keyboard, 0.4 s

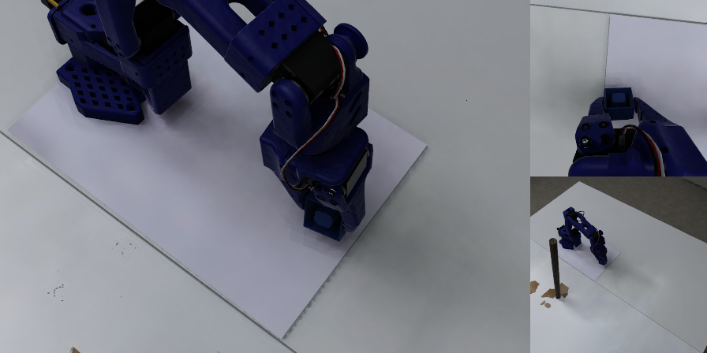R 48 488 218, 9 99 -9, -85 12 51, 31. Camera 531, 0 89 45, 100 0 0

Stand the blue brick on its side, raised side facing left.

> a1 f12 i6 e10 j6 x17
